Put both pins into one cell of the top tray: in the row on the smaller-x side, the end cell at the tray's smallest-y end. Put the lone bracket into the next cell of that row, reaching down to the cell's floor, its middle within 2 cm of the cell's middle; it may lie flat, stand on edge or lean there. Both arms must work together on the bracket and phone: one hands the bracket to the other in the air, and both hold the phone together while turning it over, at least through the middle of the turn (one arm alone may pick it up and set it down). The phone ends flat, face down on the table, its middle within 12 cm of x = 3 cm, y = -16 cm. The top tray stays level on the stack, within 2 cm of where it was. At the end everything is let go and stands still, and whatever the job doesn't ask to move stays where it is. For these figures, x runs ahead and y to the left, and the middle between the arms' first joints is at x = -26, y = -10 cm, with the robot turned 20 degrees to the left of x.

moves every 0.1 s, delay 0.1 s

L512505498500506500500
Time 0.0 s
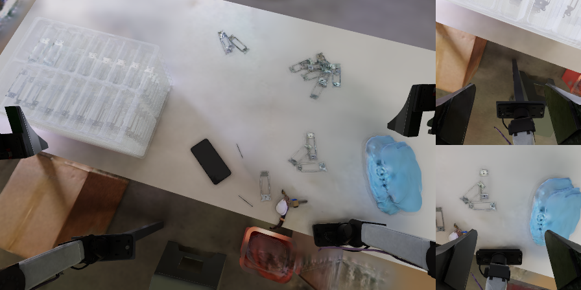C576 R610620297497587550600499507087 L388622282497588546600500507087

L524511495500511500500
L543519491501521499493
L556519488504528499493
L566519487506533498490
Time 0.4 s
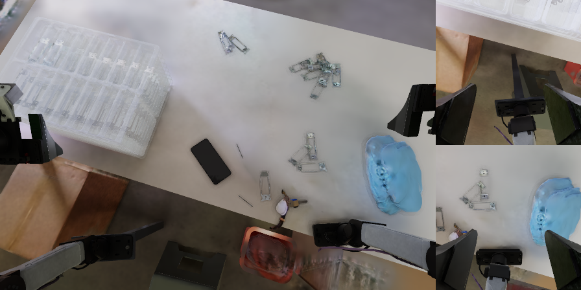C576 R610620297497587550600499507087 L396629280503591542600499495083

L572521489507536497494
L575524491506538496491
L576526491506538495494
L576526492506538495491
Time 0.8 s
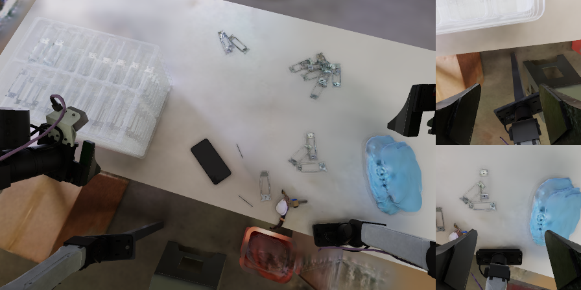C576 R610620297497587550600499507087 L419639274520590538590498457072

L577526491506538494494
L578524491506538493491
L578525491505537493494
L579528492504538493491
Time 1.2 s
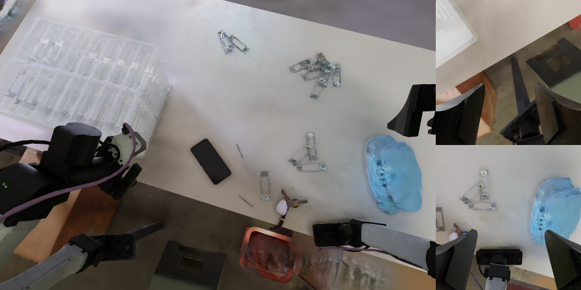C576 R610620297497587550600499507087 L442650269536589528566497425062

L580531491503538494494
L581531490503539494491
L582530488503539493494
L581530487502540493491
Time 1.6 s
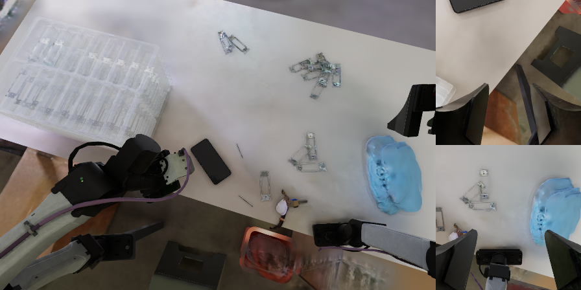C576 R610620297497587550600499507087 L466661264545589511532496405051

L582527487502541492495
L585522489503541491491
L587518489503542489494
L583518487502540490492
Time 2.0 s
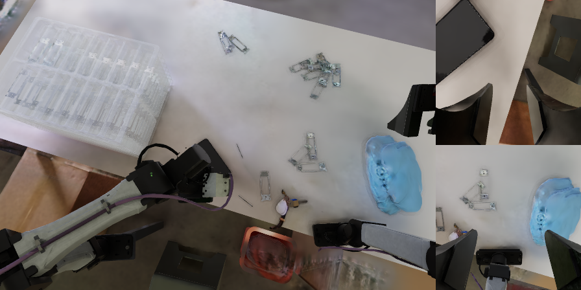C576 R610620297497587550600499507087 L488675260546588492493494400041

L576519485500539491495
L562516485499534493494
L549513484498529495500
L534510483497524497500
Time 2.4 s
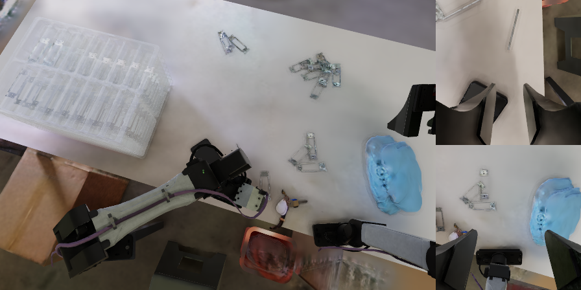C576 R610620297497587550600499507087 L513683258547585478458499409033

L526509482497521499500
L514507483496515500500
L505504485495510501500
L498501487495506502500
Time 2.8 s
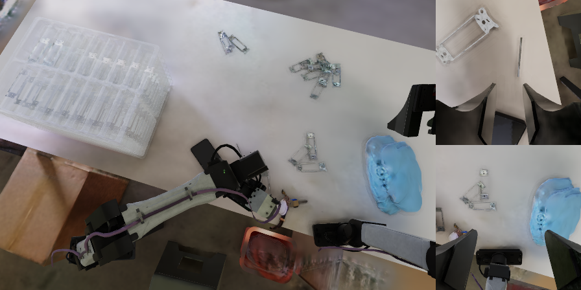C576 R610620297497587550600499507087 L522686257545584471444502417033

L498499490495504501500
L499500491495503501500
L500500490495503501500
L500500492496503501500
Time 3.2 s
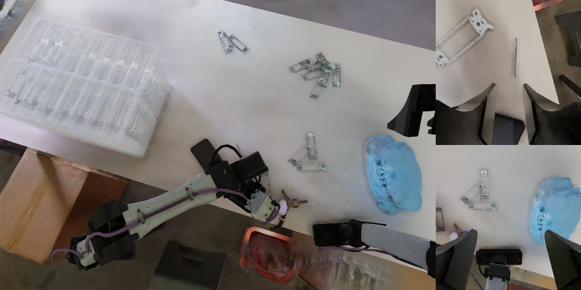C576 R610620297497587550600499507087 L521686256544584469442501419033

L499501494497502501500
L499502495
L499501497
hold
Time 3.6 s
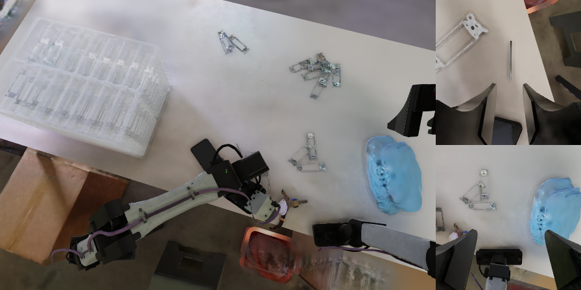C576 R610620297497587550600499507087 L521686254543584466440498420033

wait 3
L503511498
L506522495
L507530494
L506535494
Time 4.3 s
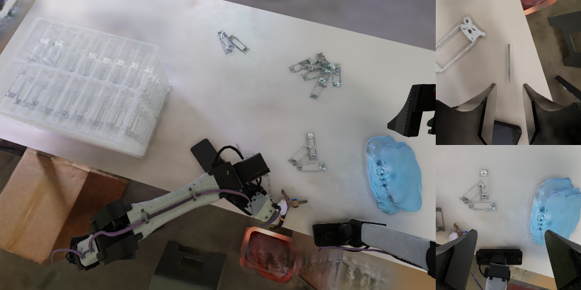C576 R610620297497587550600499507087 L522688253542583465439498421033

L503530498
L503522502
L502516504
L502514504
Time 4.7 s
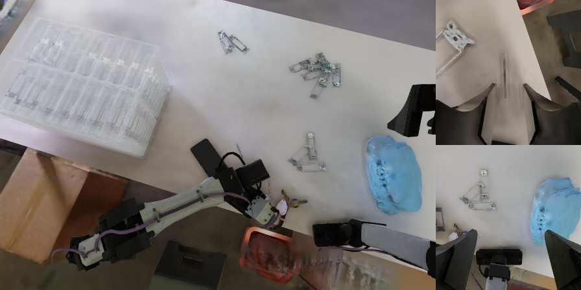C576 R610620297497587550600499507087 L523695251541584464438497422033

L500513503
L499511502
L498509502
L497508502
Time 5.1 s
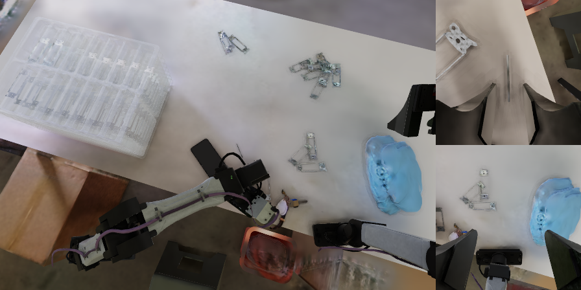C576 R610620297497587550600499507087 L523697251542583464438498422033

L497508502
L497508502
L497508501500499501468
L496508502500499501468
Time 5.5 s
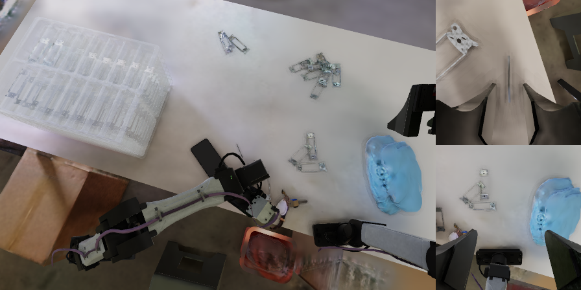C576 R610620297497587550600499507087 L524697251543583465439499421025

L495507501500499502484
L494508501
L494508501
L494508501
L494508501
L494508501
L494508501
L494508501
L494507501
L494508501
L494508501
L494507501
L494508501
L494508501
L494508501
L494508501
L494508501
R491509496499500500500 L496495502
R482517492498501500500 L499482503
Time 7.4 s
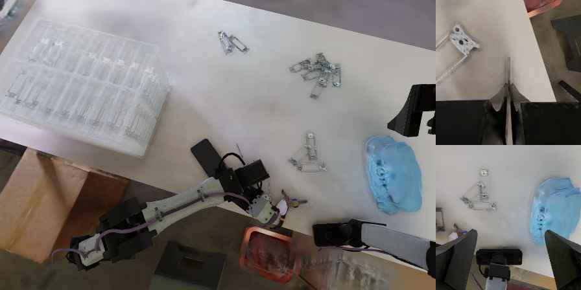C576 R610620297497587550600499507087 L524697251544583465439499421002

R468531485497502500493 L493459509501494503499
R457534481499503499493 L489437516501488502499
R452538479500505499490 L472425525502476502499
R450541481501508499495 L456414534503467501499
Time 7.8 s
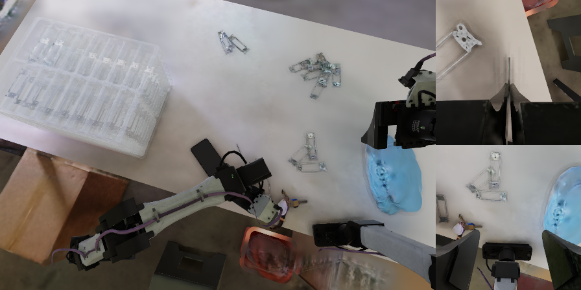C576 R598633290495591540599501511080 L523692252542584465443495418002

R450545483500510499492 L445407541505459500499
R449546484500511500494 L440411543504456501499
R449546485501512500491 L437424540503455502499
R448546485501513501495 L435436538501455504499
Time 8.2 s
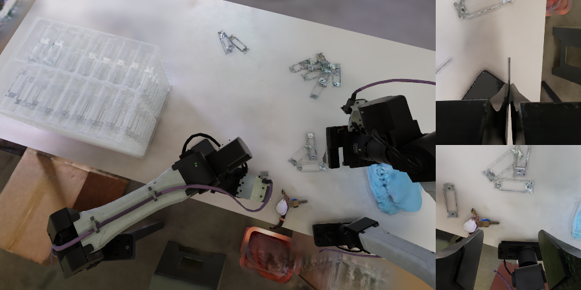C576 R579650281497594533599499512070 L509667264552584485476498403002

R447548486500513501492 L430444537501455505499
R445552486499512501494 L428445539501454504499
R446552486499512501492 L426445541503454502499
R447550486499511501495 L425444542504454501499
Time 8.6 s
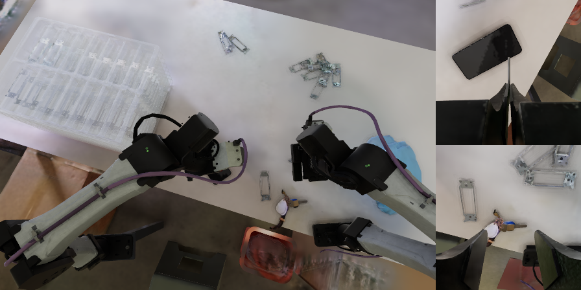C576 R562667273500596527600498509060 L490654276549587506519496402002

R454541490500510502494 L424445544505455500499
R461535492500509502500 L424446545506455499499
R471526494501508501500 L421452544507456499499
R478520494501506500500 L420456543507456499499
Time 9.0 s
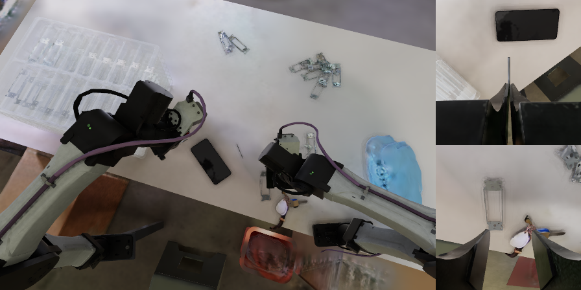C576 R547681268500597524600499504054 L469644291540588526560496420002

R488512497501505500500 L422458541507458499499
R495505500502504500500 L425457541508459499499
R500501501502503499500 L434462536508464500499
R502501500 L443472531506468501499
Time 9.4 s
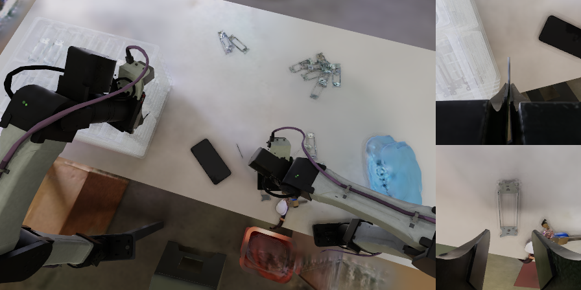C576 R542685267499597524600501500054 L446635305527586544587497452002

R503501499 L457483522503475502499
R504501499 L466487516502481502499
R504501500 L477486509503487502499
R503501500 L484485504504492502499
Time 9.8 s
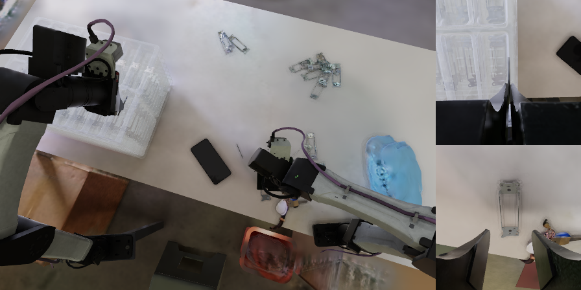C576 R542685268500597524600501499054 L435633313516586548596497472002

R503501500 L488485502504494502499
R502501499 L490485502505495502499
R502501499 L490485502505496502499
R502500499 L490485503505496502499
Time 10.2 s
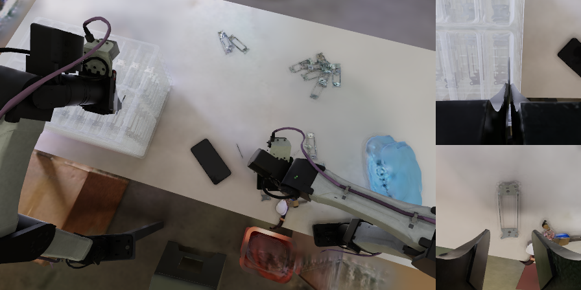C576 R542685268501597526600500499054 L434633313515586548597497475002

R502500499 L491486502505497501499
R502500499 L493489501504497501499
R502500499 L496494499
R502500499 L499494498
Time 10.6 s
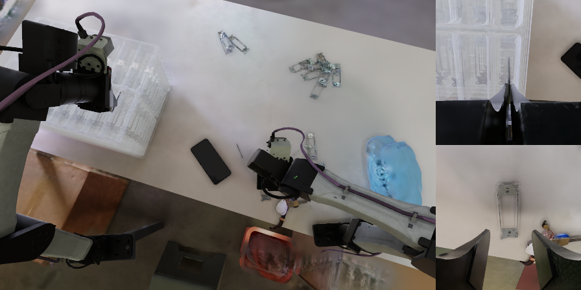C576 R542685268501597526600500499054 L432631314512585551598500478002

R502500499 L500494498
R502500499 L501494498
R502500499 L501494498
R502500499 L501495498
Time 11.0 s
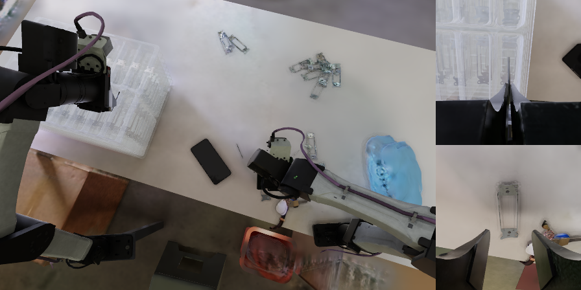C576 R542685268501597526600500499054 L431631314511585552598500479002

L501496499
hold
hold
L501502501
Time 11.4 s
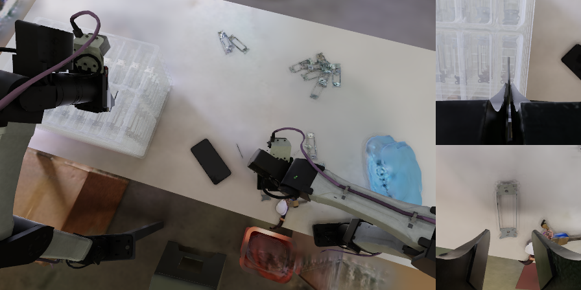C576 R543685268501597525600499499054 L431629313511584553598500479002

L501502501
L501501501
L501501501
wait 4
R498510501 L499512500499503500499
R496520503500498500500 L498523500499505500499
R495528504 L497532499499506500499
R491531507501497502500 L497533501501506499499
R488523509502498504500 L500524505504505498499
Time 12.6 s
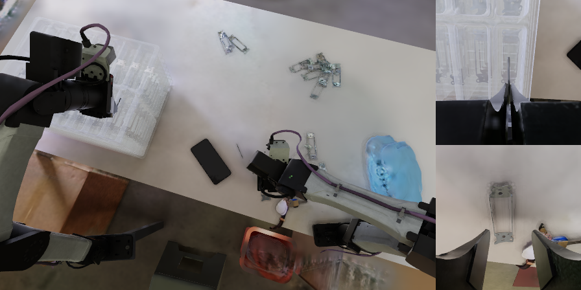C576 R545691267505597523600495499054 L430637311511587549597501477002

R487516509503498506500 L502518507505504498499
R487511508503498506500 L503512508506503498499
R489511506502499505500 L502510506505503498499
R489508506502499504500 L501509504503502498499
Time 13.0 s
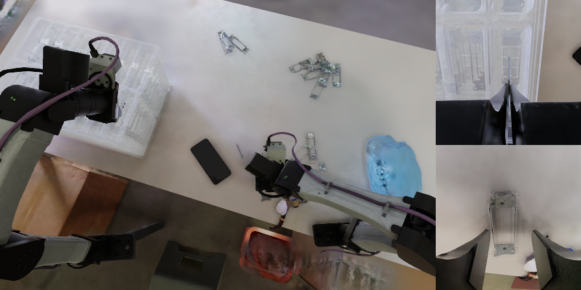C576 R544696267504597524600496501054 L430644312512586550597501476002

R490506505501499504500 L501509503503502498499
R491504504501499504500 L501509502502502499499
R492503504501499504500 L500511501502502499499
R493503504501499503500 L500507501502502499499
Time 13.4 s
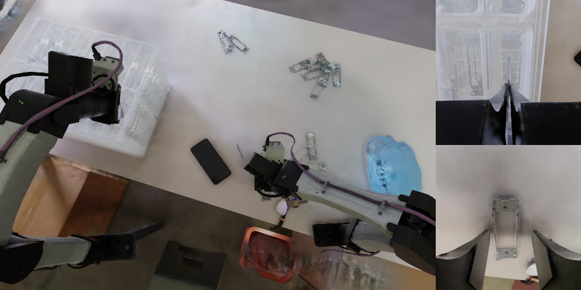C576 R543697268503597524600496501054 L430647313512585551597501475002

R493503503501499503500 L500504501
R494502503501499503460
R495502502500499502460
R497501501500500501461
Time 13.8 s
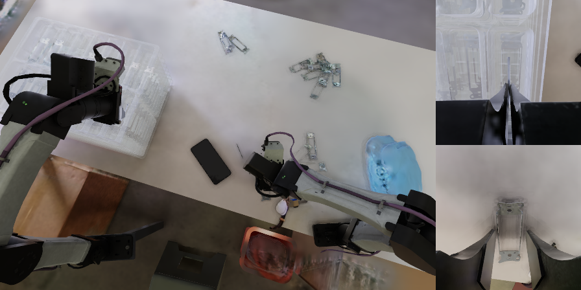C576 R542698268502597525600498501034 L430648313512585551597501475002

R499501500500500501472
R499501500500500501472
R499501500500500501472
hold
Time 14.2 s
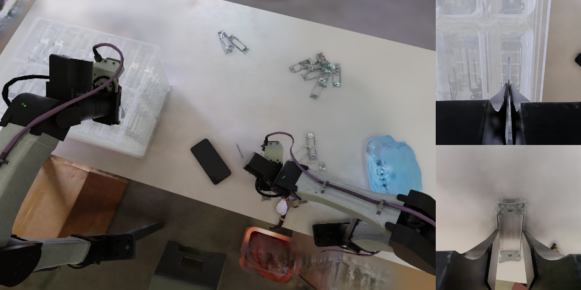C576 R542698268501597525600498502029 L430648313513584552597500474002

hold
hold
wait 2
R498489501 L500501499500500500514
R496477502 L500501499500500500508
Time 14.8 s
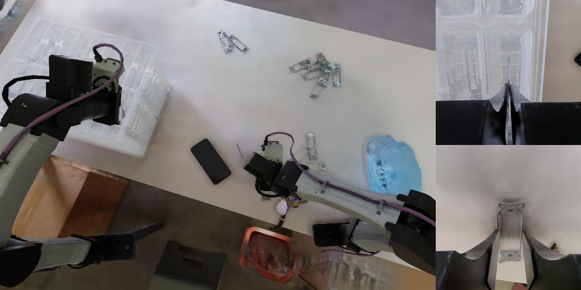C576 R542698268501597525600498502029 L430648313514584552596500474003

R486456507500501506490 L500500499500500500505
R476435513501502512490
R466428518503504522490 L500488501
R462429519504505529490 L501478502
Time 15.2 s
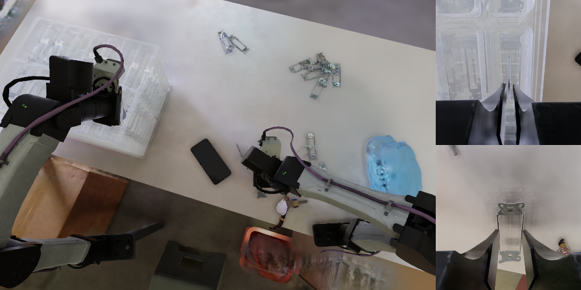C576 R535690272493596526600507501029 L430648313514584552596500474008

R459436518503506534490 L503461502
R450439521504506538490 L506451501
R441436525506507543490 L526468489495500501500
R437431527507507546490 L545491475491500502500
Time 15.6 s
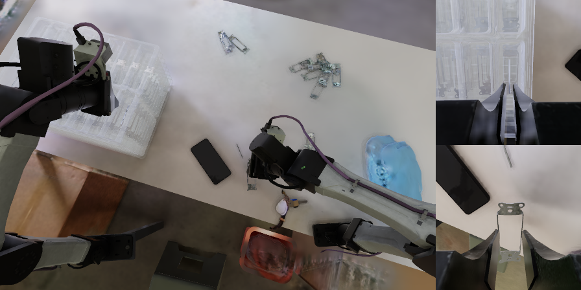C576 R526677277469591528594534496029 L431631316516578560596500473008

R436428528508507547490 L559519461488499503508
R438428528508507548490 L561530459491497504508
R439426528508507548490 L549516465496493503511
R439423528508507549490 L539495470501491502506
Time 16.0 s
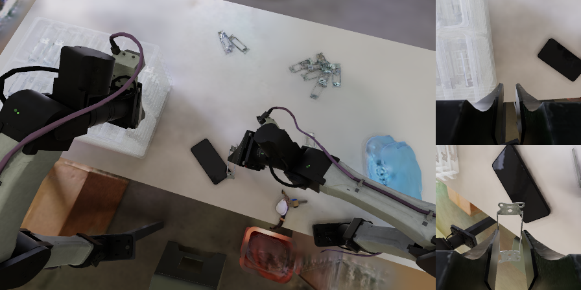C576 R509665284439571536574567493029 L452632304521582553594498466016

R438421530508507550490 L529472481507491500509
R438424530507507549490 L521464485508491500505
R439428529507506547490 L511472490506491501505
R439425529507506547490 L506486492502492503500
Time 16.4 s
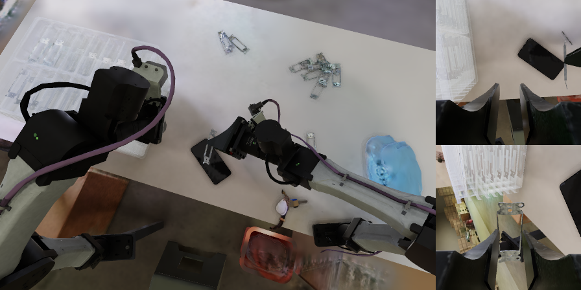C576 R493653294421541545542590492029 L465624296523578559594497467026

R441424527508505540490 L500502496498493505500
R444423523509503534490 L498509500497494506500
R457430518508503526490 L498512502497495506500
R468443515506503519490 L499510503498496506500
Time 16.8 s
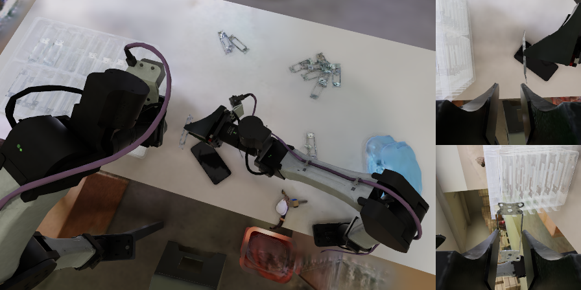C576 R476646302414517548516599494029 L466620294522576561595497470027

R481458509504503513490 L499509503498496505500
R488466504503502510490 L500508503498497505500
R492469500503502509490 L500508502498497504500
R492469500504502509490 L499505500499498503500
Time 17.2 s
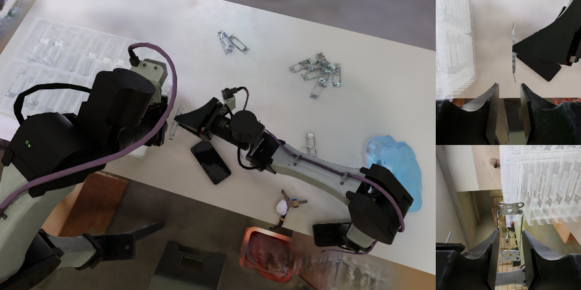C576 R472641306414511549509599495029 L466621295518578560596499472027

R492469500504502508490 L499502499
R492469500504502508490 L499499500
R494473499503501507490
R497481500502501505490
